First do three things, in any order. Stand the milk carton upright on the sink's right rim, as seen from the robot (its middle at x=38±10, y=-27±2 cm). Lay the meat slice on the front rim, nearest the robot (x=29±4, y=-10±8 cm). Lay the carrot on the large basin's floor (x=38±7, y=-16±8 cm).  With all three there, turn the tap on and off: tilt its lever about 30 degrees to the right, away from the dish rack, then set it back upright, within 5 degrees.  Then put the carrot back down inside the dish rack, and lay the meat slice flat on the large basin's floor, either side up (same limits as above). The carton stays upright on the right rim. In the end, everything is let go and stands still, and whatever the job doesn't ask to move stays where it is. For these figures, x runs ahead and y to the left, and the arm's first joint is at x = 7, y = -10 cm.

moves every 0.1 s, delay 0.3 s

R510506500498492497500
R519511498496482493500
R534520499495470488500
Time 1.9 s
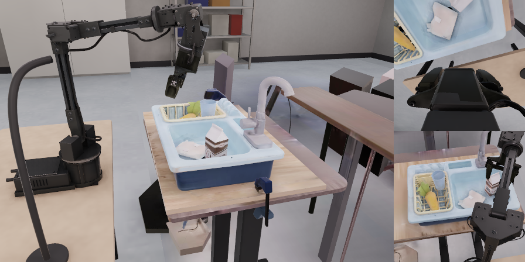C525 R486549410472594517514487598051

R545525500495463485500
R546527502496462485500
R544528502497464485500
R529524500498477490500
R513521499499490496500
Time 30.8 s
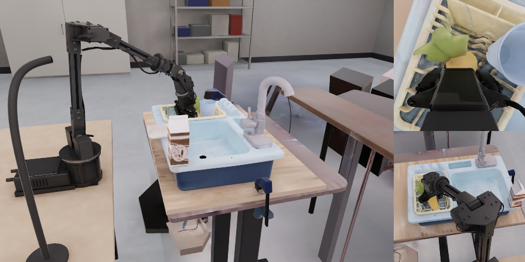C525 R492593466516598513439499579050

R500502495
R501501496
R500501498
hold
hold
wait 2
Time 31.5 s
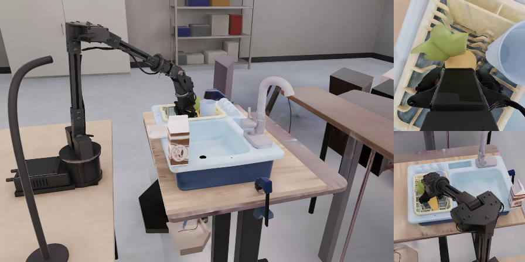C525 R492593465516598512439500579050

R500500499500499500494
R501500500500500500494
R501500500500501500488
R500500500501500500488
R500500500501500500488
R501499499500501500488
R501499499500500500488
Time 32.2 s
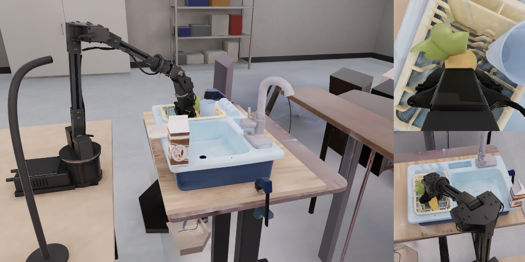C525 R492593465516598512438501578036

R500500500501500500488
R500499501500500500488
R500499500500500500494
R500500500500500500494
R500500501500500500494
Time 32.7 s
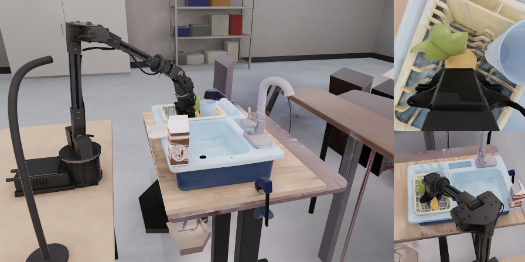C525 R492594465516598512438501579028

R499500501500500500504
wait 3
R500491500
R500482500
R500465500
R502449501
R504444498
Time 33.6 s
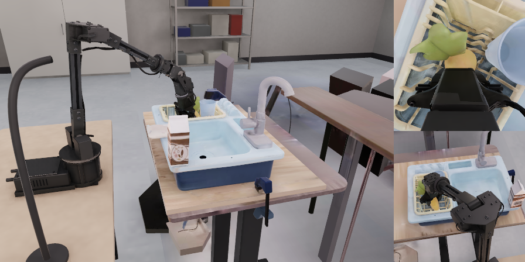C525 R491592464514599510438501579028

R504445492
R511466472500500500500
R517488454499501502500
R521502440498504505500
R522508435498504506500
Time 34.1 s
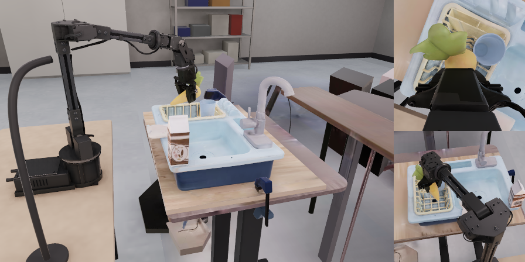C525 R493570461514598510435502576028

R521514435498505506500
R520518437498505505500
R515535454499504504500
R508548472500504503500
R502543489500502503500
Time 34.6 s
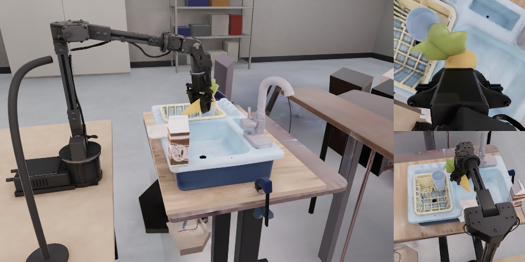C525 R503573432507600505435501576028

R500534496501502503500
R500517500
R499507501
hold
hold
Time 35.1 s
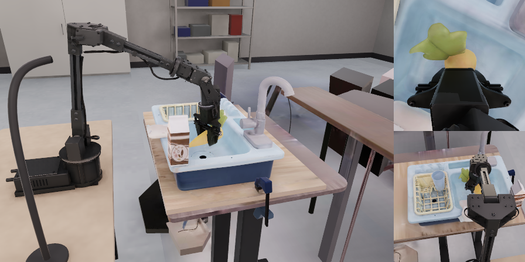C525 R506590425505600504438500578028

R500507501
R501513502501501499500
R499515501
R499514501
R500508501500501501516
R499504501500501501516
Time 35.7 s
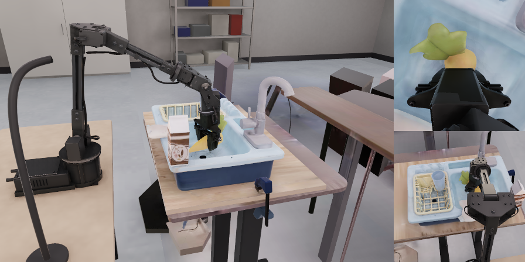C525 R506593425506600504438500579028

R500501501501500500510
hold
hold
hold
hold
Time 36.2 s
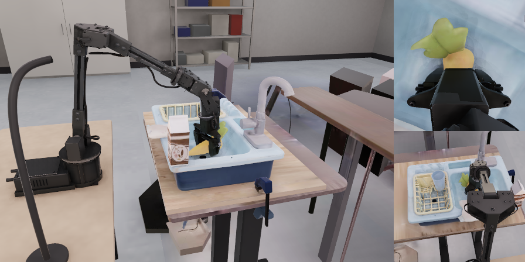C525 R506595425505600504438500579042

hold
hold
hold
R500489500
R499479499
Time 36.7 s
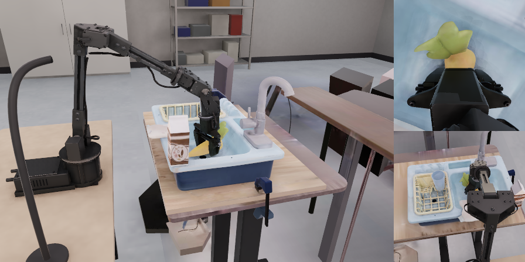C525 R506595426505600505439499579042

R502462499500501499500
R506449499500501496500
R520450496501508484500
R532457492502516474500
R537464489501519471500
R538467486500521471500
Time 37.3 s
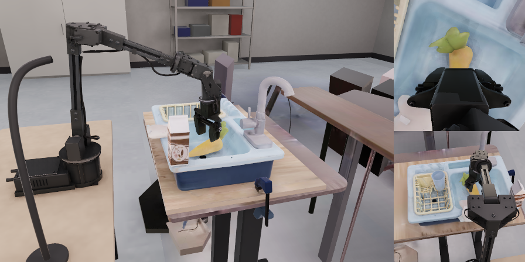C525 R508580426510599506442501581042

R528476489498516478500
R518484493497510486500
R509490496498505493500
R504493499499501497500
R501496500
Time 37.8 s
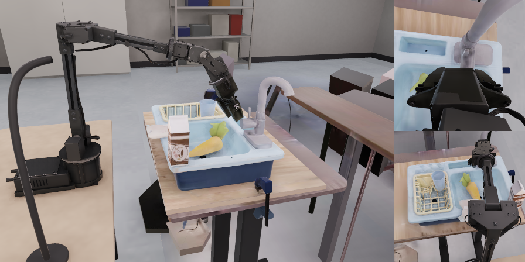C525 R524569421550586497475517595042

R501497500
R501497500
R501497500
R501497499
R501498499
hold
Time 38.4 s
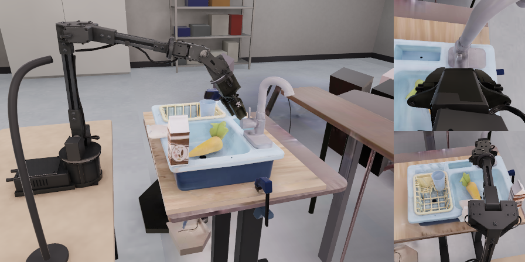C525 R525568421552586497476518595042

hold
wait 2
R504507499
R508517497499500501500
R508520496
R507521497
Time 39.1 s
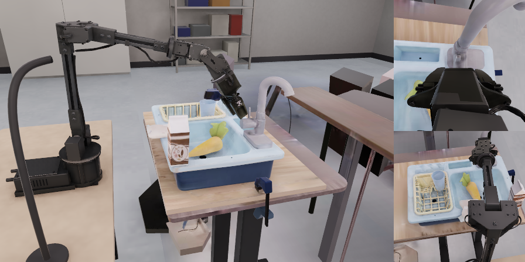C525 R525567421554584496476519595042

R505517497500501503500
R505514496
R503511497500501502494
R501506497500501501494
R500503497500501501488
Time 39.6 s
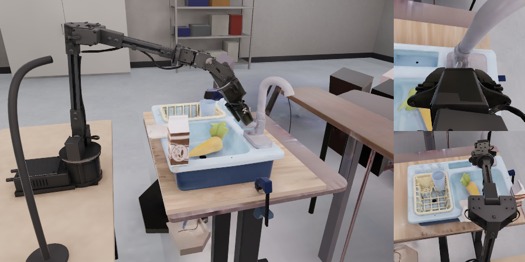C525 R529573421553585496476520595042

R500502498500500500488
R500503498500500500488
R499503498500500501488
R500502499500500501488
R500502500500500501494
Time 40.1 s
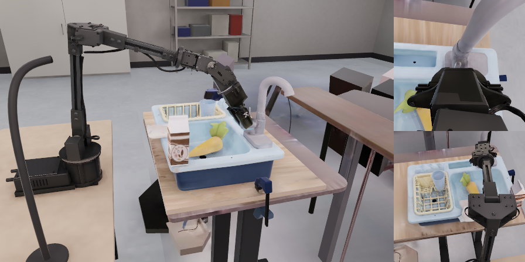C525 R529574420553585496476520595025

R499502500500500501494
R500502500500500500494
R500501500500500500504
hold
hold
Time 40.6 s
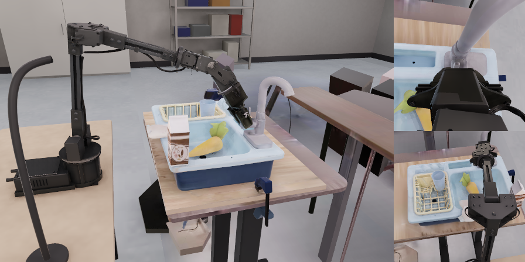C525 R529574420553585496476520595025

hold
R499502502503499501500
R499501504506499502500
R499502505511500504500
R498504507514500505500
R499503504516501505500
R499502503516500505500
R499503503516501505500
R499502503517501505500
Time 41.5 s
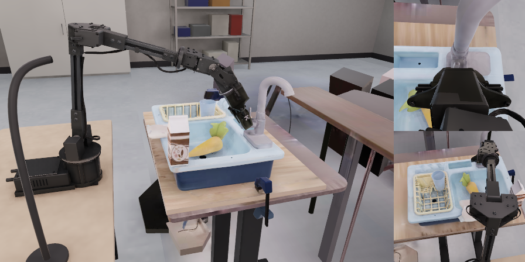C525 R529574420549586510476502597025

R500501501516500504500
R501499499515500503500
R501499499511501502500
R501499498508501502500
R500500499505500501500
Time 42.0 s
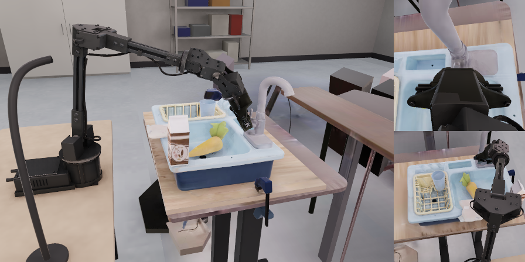C525 R529574420544584533477474594025

hold
hold
R500499503
R501499502
hold
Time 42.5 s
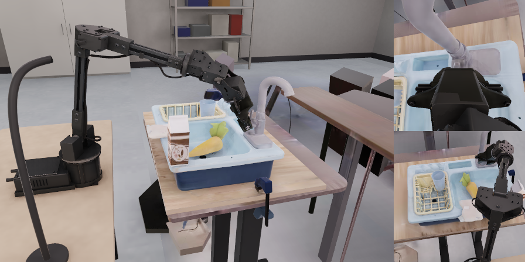C525 R529574420542582539477468592025

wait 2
R499501503497500500500
R499503504493500500500
R499503502488500498500
R499502503484499496500
R499502503483499496500
R499501503483499496500
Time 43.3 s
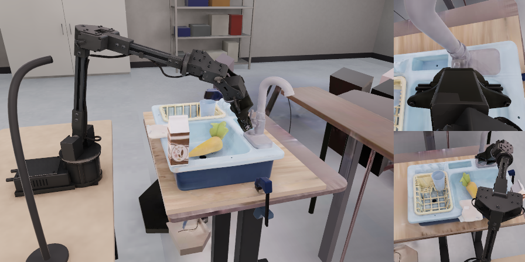C525 R529574420543584534477474594025

R499501504483499496500
R500501503483499496500
R499499502485499496500
R499497501486499496500
R499497501489499496500
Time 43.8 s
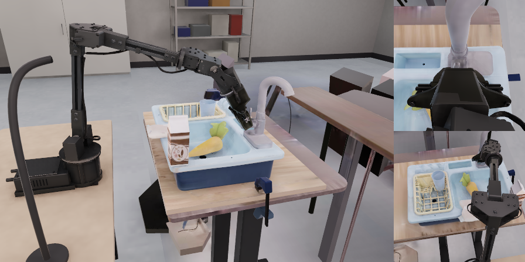C525 R529574420549587508476505597025

R499496500492499497500
R499497500495500498526
R500497501498500499526
R499498501499499499517
R499498500
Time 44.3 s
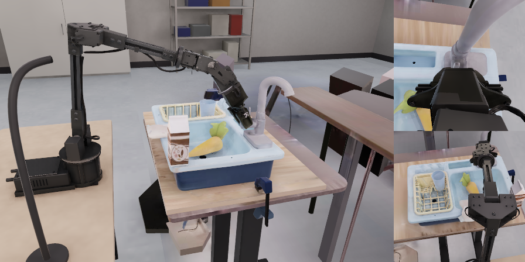C525 R529574420553585495477521595033

R499497501
R500497501
hold
hold
hold
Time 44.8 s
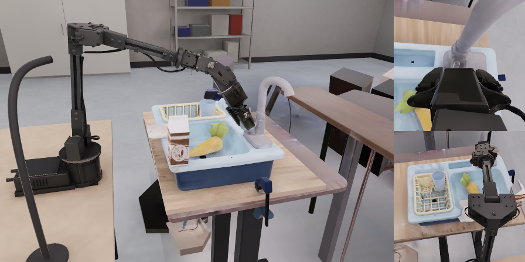C525 R529574420553585494476521595050

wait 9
R491492502501500502500
R482484505502499505500
R468491510503494516500
R459501514503489525500
R459516515502488531500
R460527516500489535500
R475527512500493523500
R489525509501496512500
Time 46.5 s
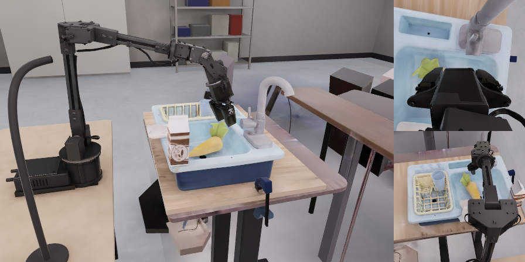C525 R512574423522598499460510591050

R496514505502498505500
R499506503502499502500
R500502503
R500502503
R499502503
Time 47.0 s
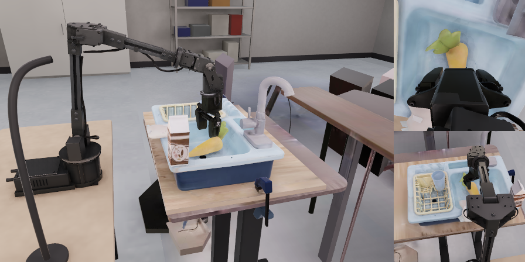C525 R506581425500600498452502588050

R500502503
R499501502
hold
hold
hold
R500513500500501501500
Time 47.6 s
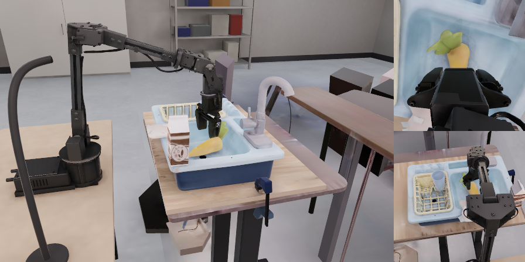C525 R506582426500600500452500588050

R500525500
R499529500
R499526499500502501500
R499520499
R499515499
R499508500500501501494
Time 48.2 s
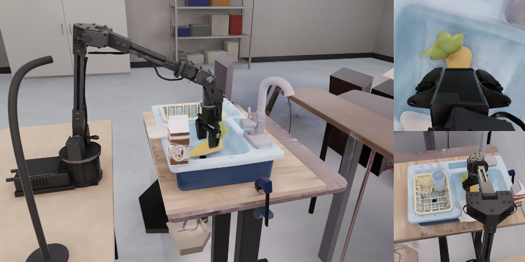C525 R506592426500600500452500588050

R500503499500501500494
R500501499500501500488
R500500499500501500488
R500500500500501500488
R500500500500501500488
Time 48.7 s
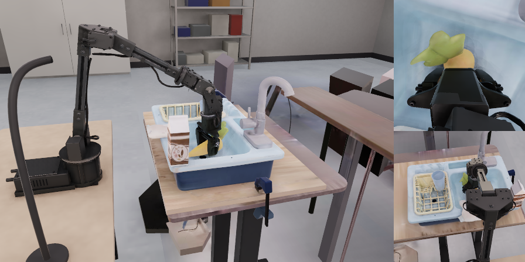C525 R506595426500600500452500588041

R500500499500500500488
R500500500500500500488
R500500500500501500488
R500500499500500500494
R500500499500500500494
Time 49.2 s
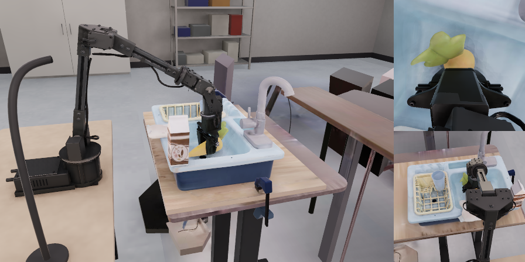C525 R506595426500600500452500588028

R500500500500500500494
R500500500500500500504
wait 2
R500490500
R500479500
R499462503
R500448506500498498500
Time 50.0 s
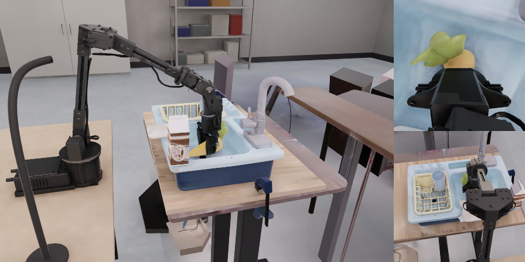C525 R505595426499600500452500588028

R494446520501493497500
R487451534501488497500
R481467548500483498500
R476479557500480498500
R473490559500478499500
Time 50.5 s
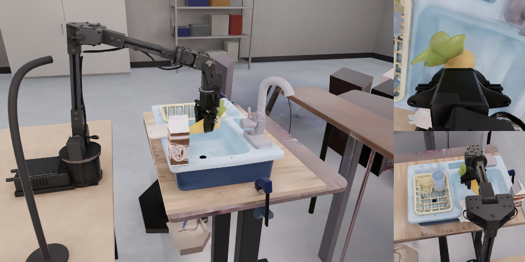C525 R502576431496600499446499584028

R473494560500478499500
R477507549500482499500
R481518539500485499500
R489522522500492499500
R494523510499496501500
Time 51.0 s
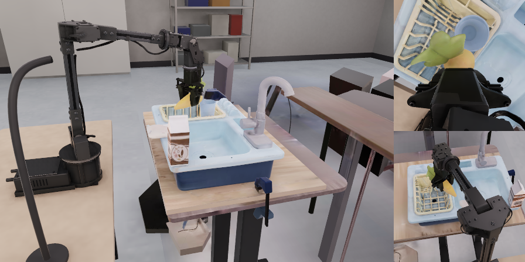C525 R491571457499600500423500563028

R498512503
R500504501
R499500501
hold
R501511500500500498500
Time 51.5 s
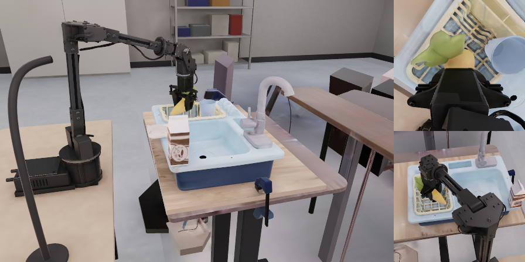C525 R488579462499600500418499558028

R502524499499499498500
R500529497
R500530498
R500522499
R500516498
R501508498499500499515
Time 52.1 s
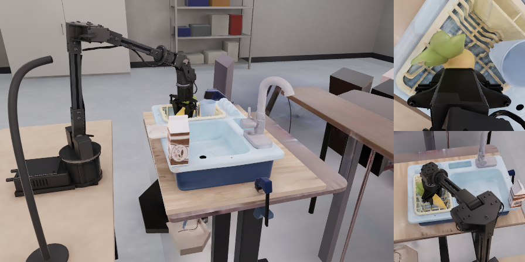C525 R489589462501600501418500557028

R500503498499500500515
R501500499499500499510
hold
hold
hold
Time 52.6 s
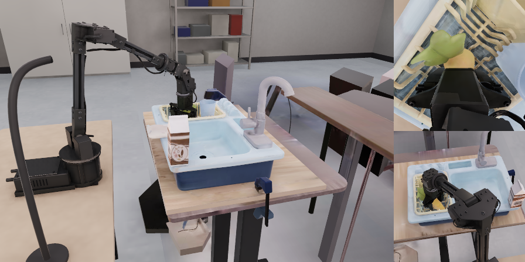C525 R488593462500600500418500558042

hold
hold
hold
hold
hold
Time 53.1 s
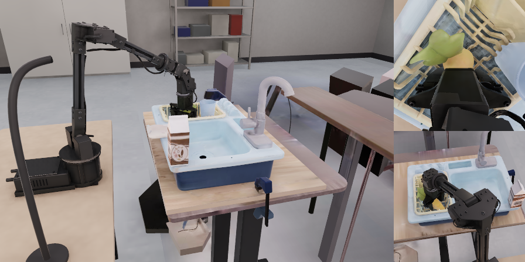C525 R489593462501600500418501558042

R500487500
R500475500
R500458499501499501500
R502443500502498500500
R504454490507491507500
R505469479512483515500
R508490466512481523500
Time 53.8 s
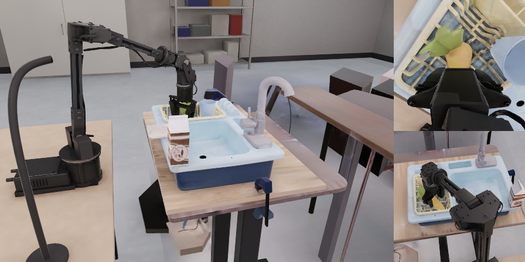C525 R488581461497600497418500558042

R511504458511478527500
R511513456508478531500
R511517456505478533500
R510517458501478532500
R510517460498478530500
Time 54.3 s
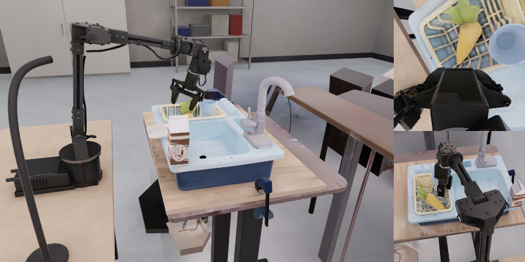C525 R489574447458591503410458512042

R508514470497484522500
R505510480498490515500
R503504489499496508500
R502501495
R502499497
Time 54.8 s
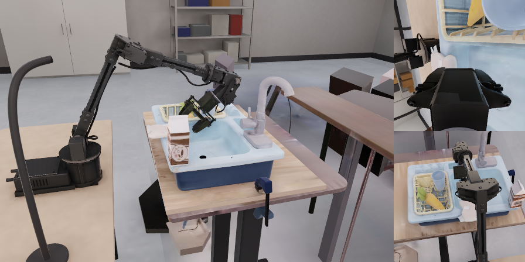C525 R492580432426564480438423486042

R501499497
R501499497
R502499497
R501499498
hold
hold
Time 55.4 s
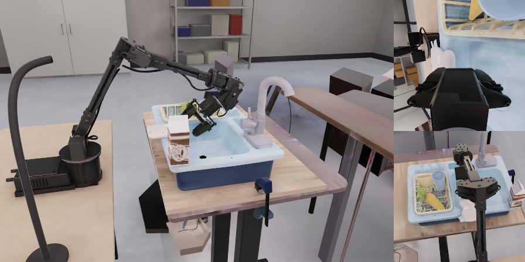C525 R493581431424562480439422486042

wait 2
R492499497500500504500
R484500496499500507500
R482501496499500508500
R483501497499500508500
R487500497499500505500
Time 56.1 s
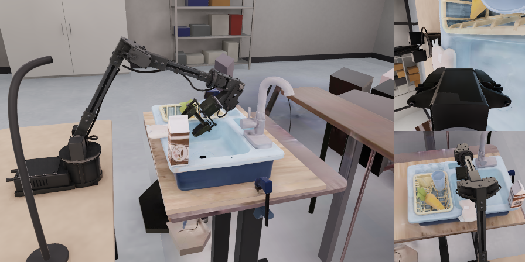C525 R491582430421558479444418487042

R490501498499500503500
R493500499
R495499499
R498499500500500499495
R499500500500500499495
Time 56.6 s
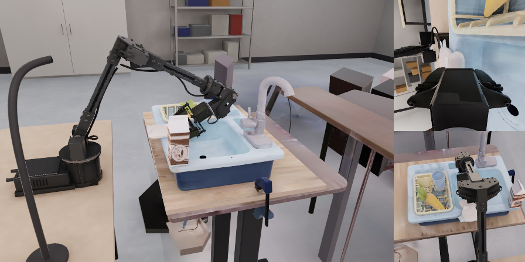C525 R485582429416550478452413489042

R499500500500500499492
R499500500500500499492
R499500500500500499492
R500500500500500499492
R500500500500500500492
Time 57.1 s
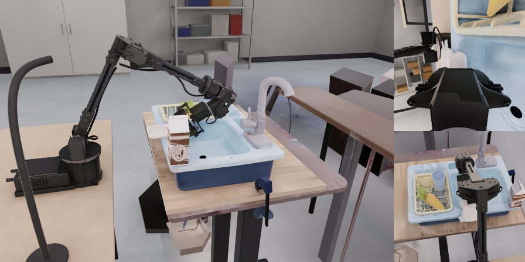C525 R484582428416550478452413489032

R500500500500500500492
R500501500500500500492
R500500500500500500492
R500500500500500500492
R500501500500500500493
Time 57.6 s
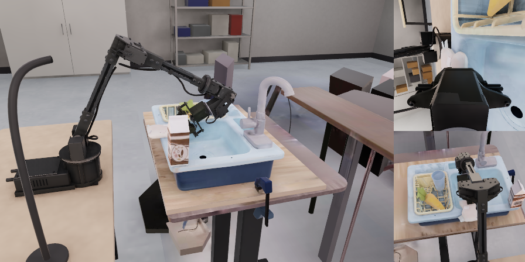C525 R484582428416550478451413488019

R500500500500500500494
R500500500500500500495
R500500500500500500495
R500500500500500500506
hold
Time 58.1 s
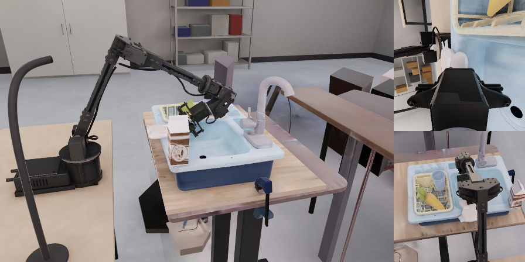C525 R484582428416550478451413488014

hold
hold
R501490502501500495500
R503480504502500490500
R510469504504500484500
R515462504506499479500
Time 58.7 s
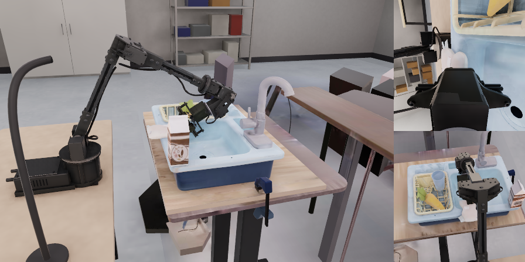C525 R484581428417551478450414488014

R523468503506499477500
R529476501506500478500
R530499498504500486500
R529520495501500494500
R521527494
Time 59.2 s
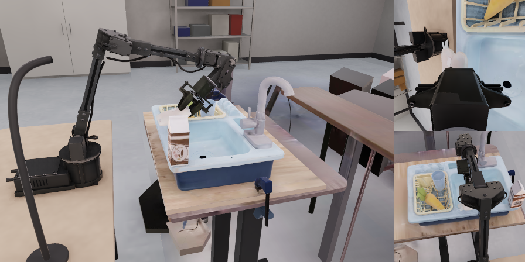C525 R493567430439577484425437481014

R514528495
R507515497
R503506499
hold
hold
